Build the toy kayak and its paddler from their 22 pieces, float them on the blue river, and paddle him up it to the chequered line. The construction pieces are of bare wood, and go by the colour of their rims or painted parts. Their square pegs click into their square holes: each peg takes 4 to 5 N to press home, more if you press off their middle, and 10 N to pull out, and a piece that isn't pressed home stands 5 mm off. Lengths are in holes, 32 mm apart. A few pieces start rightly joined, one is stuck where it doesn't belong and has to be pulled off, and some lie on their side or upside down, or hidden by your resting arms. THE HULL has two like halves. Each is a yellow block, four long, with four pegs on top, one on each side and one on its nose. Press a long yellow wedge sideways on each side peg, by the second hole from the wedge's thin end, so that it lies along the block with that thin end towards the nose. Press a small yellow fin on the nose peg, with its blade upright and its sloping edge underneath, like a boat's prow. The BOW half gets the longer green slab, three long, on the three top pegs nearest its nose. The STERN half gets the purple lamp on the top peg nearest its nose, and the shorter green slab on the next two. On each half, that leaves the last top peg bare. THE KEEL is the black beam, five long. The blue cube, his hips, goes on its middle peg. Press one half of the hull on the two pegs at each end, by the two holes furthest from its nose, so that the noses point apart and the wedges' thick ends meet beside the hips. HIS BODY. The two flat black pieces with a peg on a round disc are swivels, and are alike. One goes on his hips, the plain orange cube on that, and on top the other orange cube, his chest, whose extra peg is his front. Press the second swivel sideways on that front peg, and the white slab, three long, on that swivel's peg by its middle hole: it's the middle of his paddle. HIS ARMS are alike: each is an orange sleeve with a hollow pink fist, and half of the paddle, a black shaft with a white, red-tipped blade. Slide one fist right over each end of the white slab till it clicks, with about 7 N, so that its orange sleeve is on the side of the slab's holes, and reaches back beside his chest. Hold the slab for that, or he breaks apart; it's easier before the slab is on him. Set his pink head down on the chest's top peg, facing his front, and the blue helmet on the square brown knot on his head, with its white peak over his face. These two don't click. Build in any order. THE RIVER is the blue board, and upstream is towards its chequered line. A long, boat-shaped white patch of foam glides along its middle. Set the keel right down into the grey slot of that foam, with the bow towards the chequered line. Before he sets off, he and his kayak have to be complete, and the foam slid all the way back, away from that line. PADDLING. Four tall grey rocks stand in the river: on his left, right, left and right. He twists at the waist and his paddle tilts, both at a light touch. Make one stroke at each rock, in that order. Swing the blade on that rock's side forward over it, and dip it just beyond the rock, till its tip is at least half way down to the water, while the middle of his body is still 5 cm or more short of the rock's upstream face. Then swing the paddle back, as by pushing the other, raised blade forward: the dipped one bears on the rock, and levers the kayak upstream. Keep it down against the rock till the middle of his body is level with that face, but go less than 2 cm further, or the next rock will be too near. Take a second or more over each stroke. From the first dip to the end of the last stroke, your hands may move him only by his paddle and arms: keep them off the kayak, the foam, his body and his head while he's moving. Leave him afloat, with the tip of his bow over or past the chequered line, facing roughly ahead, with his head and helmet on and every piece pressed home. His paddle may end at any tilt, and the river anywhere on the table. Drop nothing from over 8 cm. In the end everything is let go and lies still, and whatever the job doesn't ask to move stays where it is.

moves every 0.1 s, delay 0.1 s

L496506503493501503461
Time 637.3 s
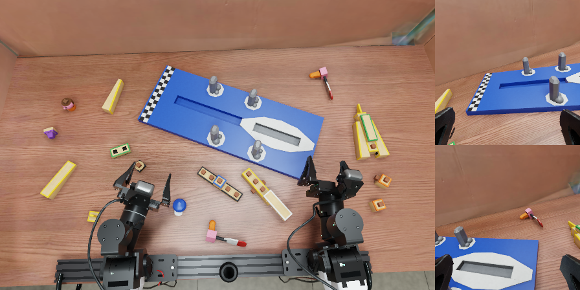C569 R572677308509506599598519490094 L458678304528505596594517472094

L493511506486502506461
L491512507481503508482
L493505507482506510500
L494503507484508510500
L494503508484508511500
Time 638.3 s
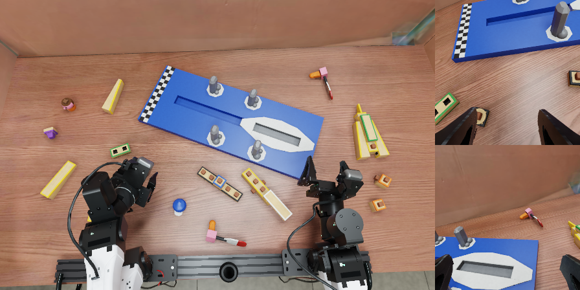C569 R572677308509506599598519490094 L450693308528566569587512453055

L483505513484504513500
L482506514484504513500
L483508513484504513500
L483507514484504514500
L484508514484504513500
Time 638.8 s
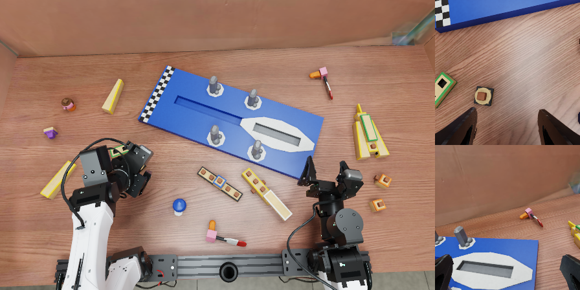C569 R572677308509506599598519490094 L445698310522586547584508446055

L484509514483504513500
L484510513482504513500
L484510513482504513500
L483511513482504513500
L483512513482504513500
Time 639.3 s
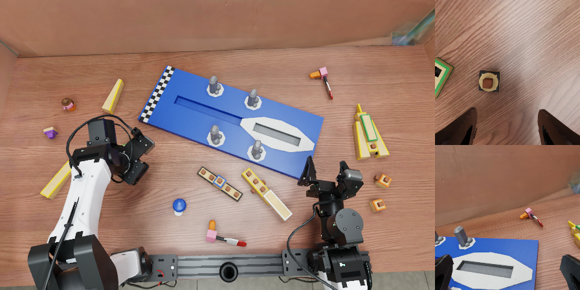C569 R572677308509506599598519490094 L440704313512598518580501440055

L483513514482504513500
L488508511489504512500
L492503508495505511500
L495504505499503507500
L495509506499501504500
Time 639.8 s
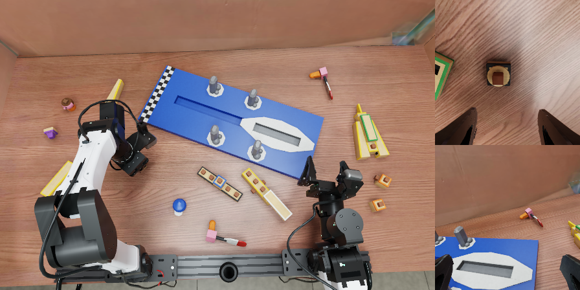C569 R572677308509506599598519490094 L437707316501600502576500435055

L496513504
L497513503
L497512502498500501500
L498513499497499500500
L498515498497499500500
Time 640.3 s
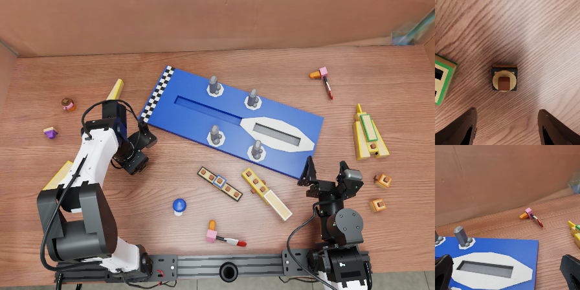C569 R572677308509506599598519490094 L436711317500600501576501435055

L498514499
L499512497497499500500
L499509497497499500500
L499507497
L499506497
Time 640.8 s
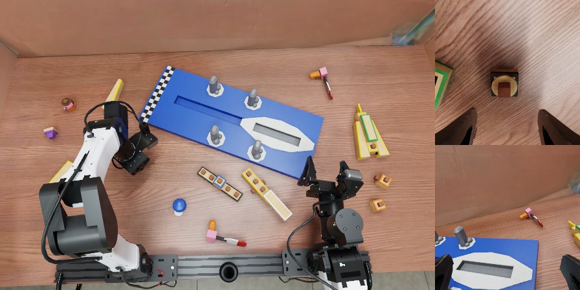C569 R572677308509506599598519490094 L436713318500600500576500435055

L499506497
L499506497
L499506497
L499506497
L499505498
L499503499
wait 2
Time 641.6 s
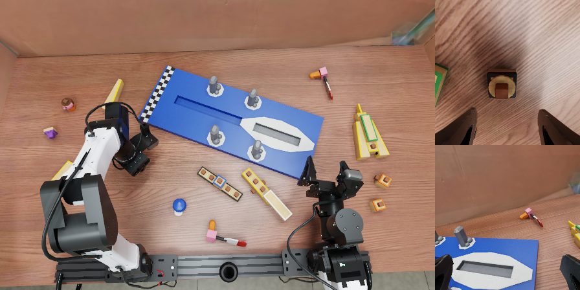C569 R572677308509506599598519490094 L436714317500600498576499435055

hold
L498508503
L498515505
L499518504
L499514501
L499510501499498500500
L499509500
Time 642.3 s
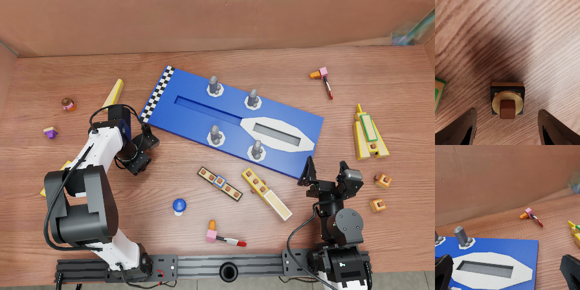C569 R572677308509506599598519490094 L436720319500600498576499435055

L500509499
L500509499
L500509499
L499509499
L500506499
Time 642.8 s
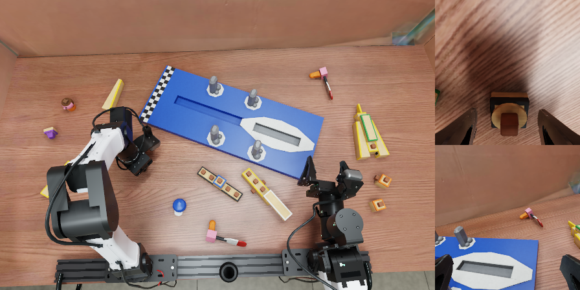C569 R572677308509506599598519490094 L436724319500600498577499436055

L500503499
hold
hold
hold
L500500500500499500462
L499500500500499500462
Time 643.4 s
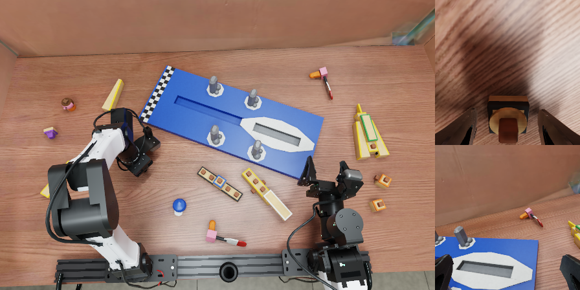C569 R572677308509506599598519490094 L436724319500600498577499436033

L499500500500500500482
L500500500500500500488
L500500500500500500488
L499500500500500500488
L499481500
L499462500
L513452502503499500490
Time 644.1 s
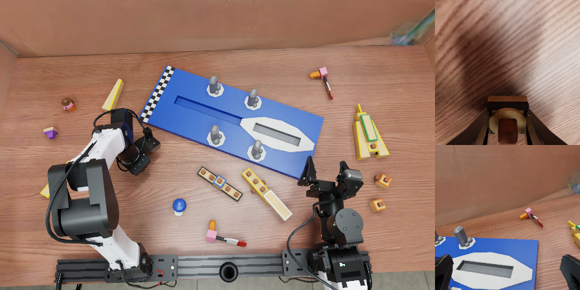C569 R572677308509506599598519490094 L437723315501600491577494437031

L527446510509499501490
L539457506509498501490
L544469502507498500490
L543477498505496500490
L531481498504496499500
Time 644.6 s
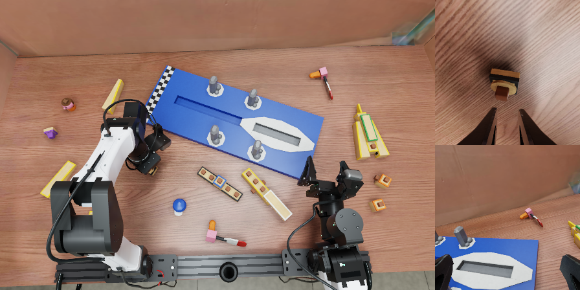C569 R572677308509506599598519490094 L449711314499600495577498436018

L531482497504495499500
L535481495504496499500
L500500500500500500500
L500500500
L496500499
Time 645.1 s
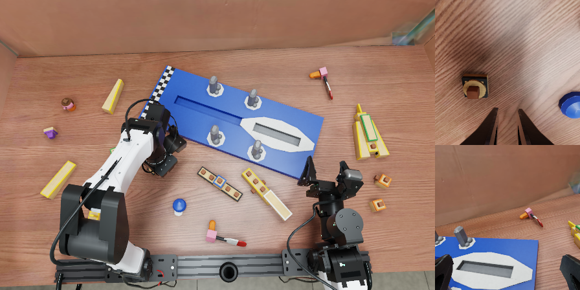C569 R572677308509506599598519490094 L455709313498600495580498439018

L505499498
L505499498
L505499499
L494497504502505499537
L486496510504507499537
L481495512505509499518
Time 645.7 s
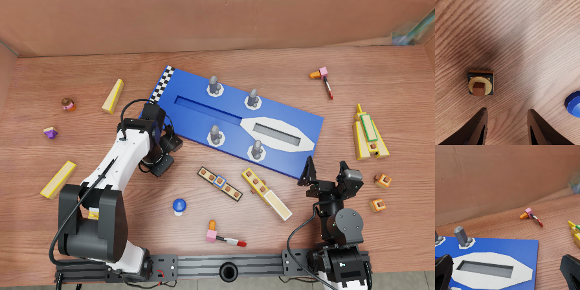C569 R572677308509506599598519490094 L454709313498600496579499438054

L483495510504509499500
L489495507503508500500
L494495506503506502500
L497499505503505501500
L498503504502503501500
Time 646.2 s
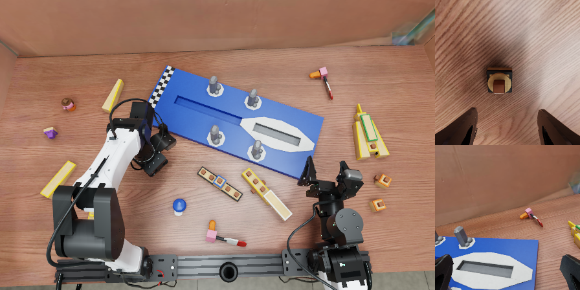C569 R572677308509506599598519490094 L450709316498600499575501434055

L499506501501503500500
L499508500
L500509499
L500509499500502499500
L500508499
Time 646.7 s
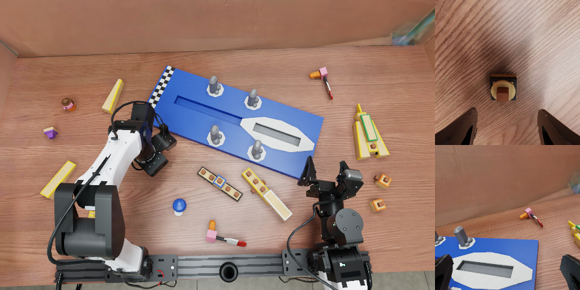C569 R572677308509506599598519490094 L450713316498600500575502434055

L500505499
L500503499
hold
hold
hold
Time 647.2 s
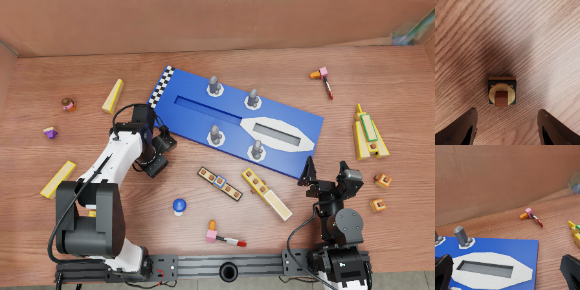C569 R572677308509506599598519490094 L450714316498600501575502433055

L498508501
L496514502500501499500
L495517500
L496513499499500499500
L498510499
L500508499
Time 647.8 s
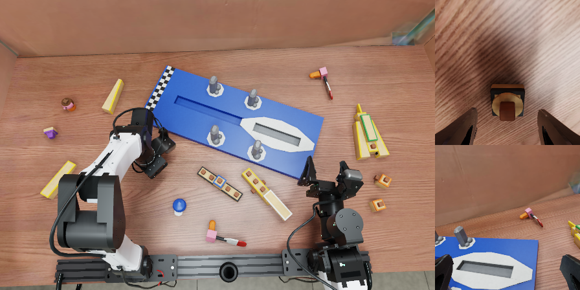C569 R572677308509506599598519490094 L448720317498600501575502434055

L501508499
L501508499
L501509500
L501509500
L501505499
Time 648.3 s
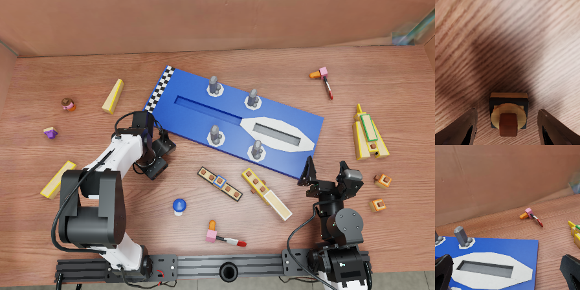C569 R572677308509506599598519490094 L448724317498600501575502434055

L501502499
hold
hold
L501500500500500499462
L501500500500500499462
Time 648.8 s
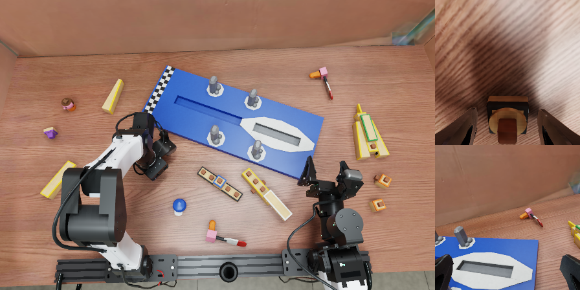C569 R572677308509506599598519490094 L448724316498600500575502434036

L501500500500500499482
L501500500500500499488
L501500500500500499488
L501500500500500499488
L501481500
L501461500
L515450502
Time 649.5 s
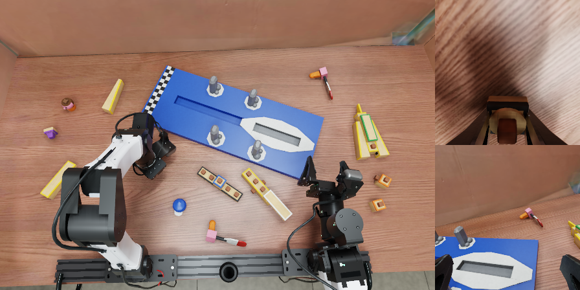C569 R572677308509506599598519490094 L448723312498600493575497434031

L530444510508499499490
L541456505508497499490
L546469500506495499490
L546475497505493498490
L534478500505493498490
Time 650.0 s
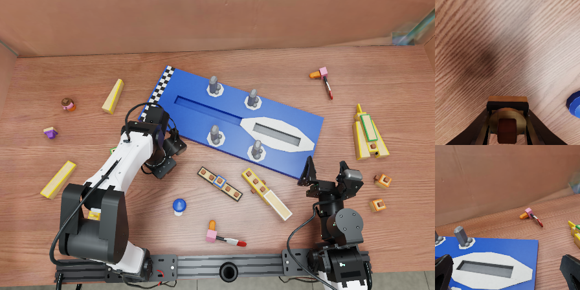C569 R572677308509506599598519490094 L460711311497600495574499433031

L534477501506493498490
L538476499505493498490
L545474496505494498490
L535477499506494498490
L535478499505493498490
